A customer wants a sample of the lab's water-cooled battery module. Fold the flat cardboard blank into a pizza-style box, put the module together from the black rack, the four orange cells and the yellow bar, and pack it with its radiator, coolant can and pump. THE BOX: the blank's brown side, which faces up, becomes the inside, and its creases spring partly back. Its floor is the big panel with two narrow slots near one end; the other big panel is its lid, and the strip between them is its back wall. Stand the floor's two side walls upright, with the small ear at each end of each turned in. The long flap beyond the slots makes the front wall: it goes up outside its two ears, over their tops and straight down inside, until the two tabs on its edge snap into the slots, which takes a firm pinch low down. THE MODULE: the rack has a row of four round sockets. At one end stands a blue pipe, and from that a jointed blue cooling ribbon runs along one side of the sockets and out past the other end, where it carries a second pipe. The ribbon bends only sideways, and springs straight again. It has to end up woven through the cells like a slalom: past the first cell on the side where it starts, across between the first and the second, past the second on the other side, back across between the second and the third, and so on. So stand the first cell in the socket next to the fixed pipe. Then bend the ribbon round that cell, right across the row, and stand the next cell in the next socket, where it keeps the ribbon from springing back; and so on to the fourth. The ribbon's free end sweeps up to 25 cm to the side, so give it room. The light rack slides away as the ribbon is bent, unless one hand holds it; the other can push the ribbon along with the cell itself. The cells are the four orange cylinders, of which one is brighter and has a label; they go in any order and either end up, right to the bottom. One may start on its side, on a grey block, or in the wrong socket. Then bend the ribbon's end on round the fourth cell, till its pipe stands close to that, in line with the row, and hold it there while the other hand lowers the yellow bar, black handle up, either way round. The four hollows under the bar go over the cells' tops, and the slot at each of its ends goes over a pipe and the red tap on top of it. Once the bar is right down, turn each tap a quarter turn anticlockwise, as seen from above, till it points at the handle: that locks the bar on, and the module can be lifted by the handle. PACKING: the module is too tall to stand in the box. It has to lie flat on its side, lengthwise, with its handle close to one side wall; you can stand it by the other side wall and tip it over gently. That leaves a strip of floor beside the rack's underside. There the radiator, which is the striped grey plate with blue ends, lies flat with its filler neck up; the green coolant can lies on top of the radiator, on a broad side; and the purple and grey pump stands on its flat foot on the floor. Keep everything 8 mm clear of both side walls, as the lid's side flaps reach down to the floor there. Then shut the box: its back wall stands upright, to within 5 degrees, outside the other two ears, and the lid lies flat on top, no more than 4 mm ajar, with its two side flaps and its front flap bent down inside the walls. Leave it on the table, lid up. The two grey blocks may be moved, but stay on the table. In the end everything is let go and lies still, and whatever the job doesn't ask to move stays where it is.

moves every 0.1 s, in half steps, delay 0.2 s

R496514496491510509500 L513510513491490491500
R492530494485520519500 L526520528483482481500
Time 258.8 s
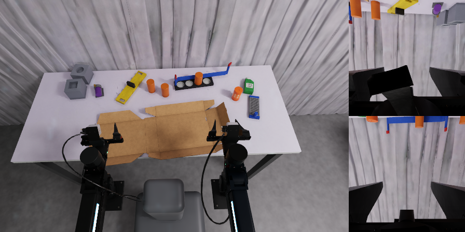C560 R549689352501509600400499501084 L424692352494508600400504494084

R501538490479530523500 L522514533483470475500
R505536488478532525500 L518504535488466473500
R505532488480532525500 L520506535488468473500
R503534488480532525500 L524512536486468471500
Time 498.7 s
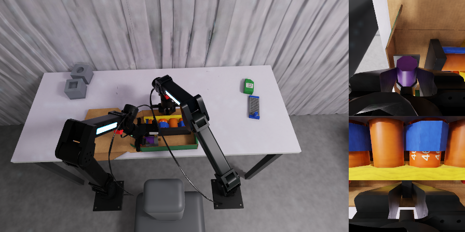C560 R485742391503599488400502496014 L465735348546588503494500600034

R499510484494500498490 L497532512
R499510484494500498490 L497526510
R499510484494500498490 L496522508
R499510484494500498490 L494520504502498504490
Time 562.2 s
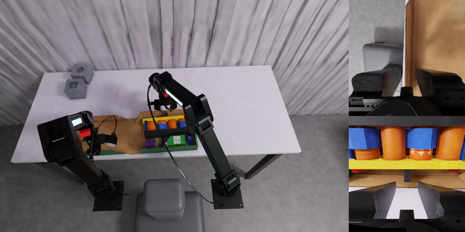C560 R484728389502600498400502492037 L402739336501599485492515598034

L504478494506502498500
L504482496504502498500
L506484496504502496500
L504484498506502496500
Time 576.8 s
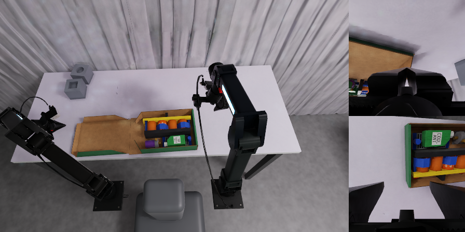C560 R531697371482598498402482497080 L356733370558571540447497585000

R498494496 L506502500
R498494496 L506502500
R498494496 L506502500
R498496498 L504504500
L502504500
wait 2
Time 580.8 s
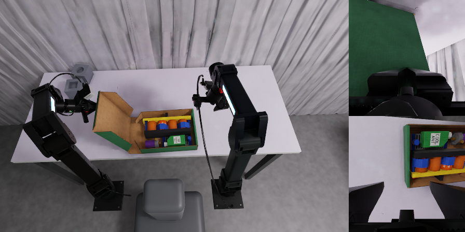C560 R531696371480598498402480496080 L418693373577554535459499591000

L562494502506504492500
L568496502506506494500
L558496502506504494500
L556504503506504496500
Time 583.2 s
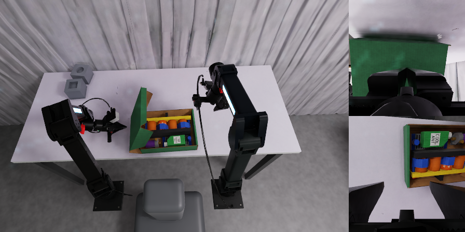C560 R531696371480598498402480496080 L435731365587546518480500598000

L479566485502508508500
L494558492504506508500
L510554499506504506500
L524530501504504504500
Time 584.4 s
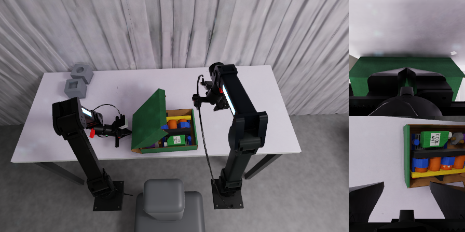C560 R531696371480598498402480496080 L443742363585551513486499599000

L522484505
L516486505
L512488505
L508490504
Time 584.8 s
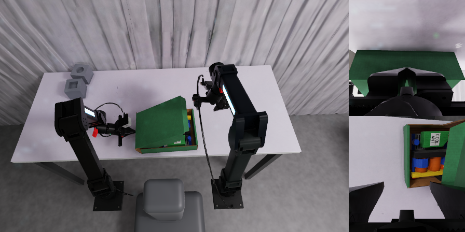C560 R531696371480598498402480496080 L447740363585551513485499599000

L504492504
L502492504
L502492504
L502492504
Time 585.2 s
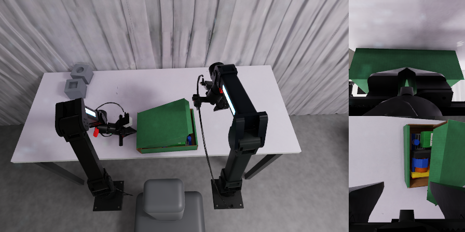C560 R531696371480598498402480496080 L448739363585551513485499599000

L502492504
L502492504
L502496504
hold
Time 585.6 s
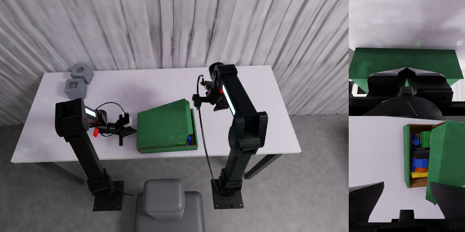C560 R531696371480598498402480496080 L448739363585550514485499599000

hold
hold
hold
R472510498 L500500500
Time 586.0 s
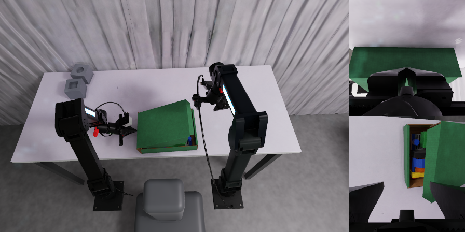C560 R531696371480598498402480496080 L448738364586549514485498599000

R444520497
R426526497 L502500500
R428528500
R432532500498502500500
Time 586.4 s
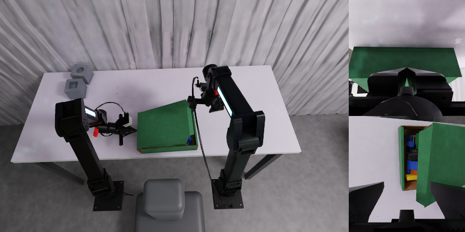C560 R524698370480598497402480495080 L448738364586549514485498599000

R442530500
R468546502 L500498498
R490560503 L502498498
R502570506
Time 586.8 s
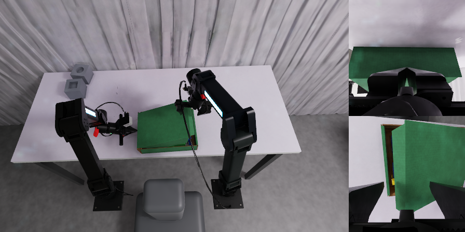C560 R512704369480598496402480494080 L449738364586549514485498599000

R503568510
R497556510
R489544509504500502500
R478524505502500504500
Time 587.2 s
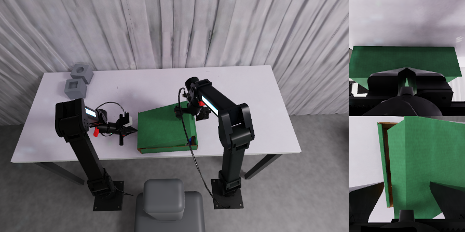C560 R512716368480598496402480496080 L449738364586549514485498599000

R468512502502500508500
R464504500500500508500
R468504500500500508500
R478506501500500504500
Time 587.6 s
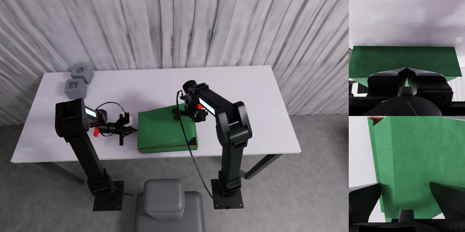C560 R508720369478597497403478495080 L449738364586549514485498599000

R484508501
R496518502500500498493
R506528502500500494493
R512534505501500490490 L504498500
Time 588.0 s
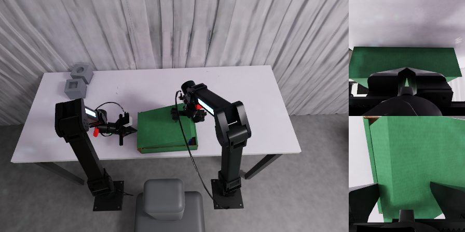C560 R507720369477597497403477495081 L448738364585550515485498599000

R520538505501500486490 L506496500
R524534505503500484491 L508492500500500494500
R528536506503500482490 L510490501500500492500
R530540506503500480490 L510490501500500492500
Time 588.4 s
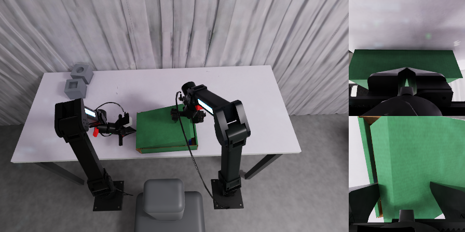C560 R506722369474597496404474495080 L447739364584552515484497599000

R530540506503500480490 L510490501500500492500
R530542506504502474490 L510492501500500492500
R530546504504502466490 L510492501500500492500
R530544504506502466490 L510490501500500492500
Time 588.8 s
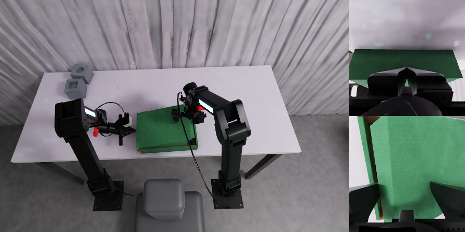C560 R506724369472596495404472495080 L447739364584552515484498599000

R532548504507502458490 L510490499500500492500
R532552504507502448490 L510490499500500492500
R532548504507502450490 L510490499500500492500
R534548500505504456489 L514488499501502490500
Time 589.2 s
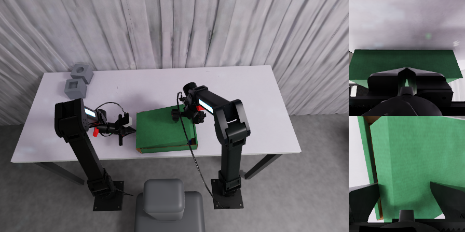C560 R506724369473596496404473495081 L447739364584552515484497599000

R534544498504504462487 L516486497501502490500
R534544498504504462487 L516486497499502490500
R534544498504504462487 L516486497499502490500
R534544498504504462490 L516486497499502490500
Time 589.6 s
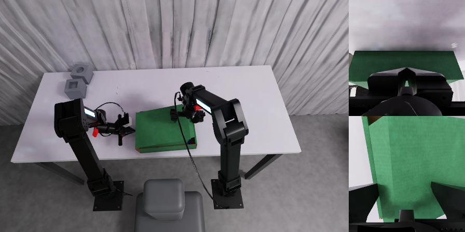C560 R506724370478597497403477494084 L446740364583553515484497599000

R534544498504504462490 L518486497501502488500
R534544498504504462490 L518486497501502488500
R530534498504502470490 L516486497501500488500
R524524499503502478490 L514486499501500488500
R520516499503500486506 L512486499501500488500
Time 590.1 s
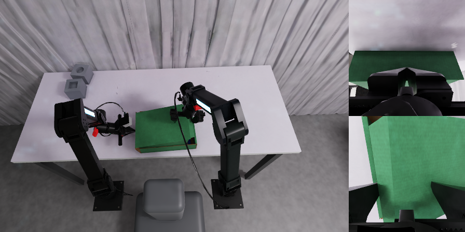C560 R506724370478597497403477494084 L446740364583553515484497599000

R516508501500500494500 L508484498499500488500
R516500501500500498509 L508486498499500488500
R516492501500498502500 L506486498501498490500
R518488501 L504490500500498494500
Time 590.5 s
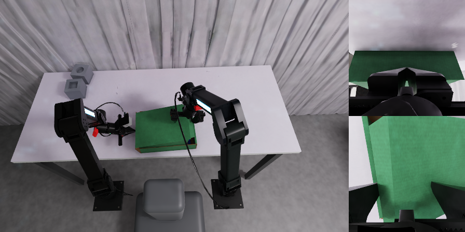C560 R506724370477597497403477494084 L447740364584552515484497599000

R514488501500498502500 L500496502
R512490501
R506492500
R506492502500500502500
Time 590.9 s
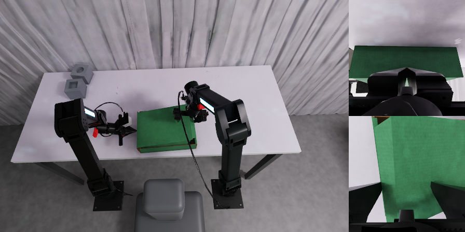C560 R510723370476597497403476494083 L448738363586549515483498599000

R510490503 L496502502
R512488503500500504500 L498502502
R510490503
R504494502
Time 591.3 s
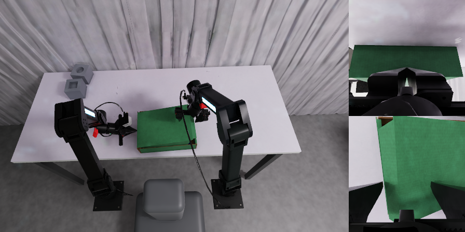C560 R512721370475597496403475495083 L448738364586549515483498599000

L496502500
L496502502
L496502500
L496502500
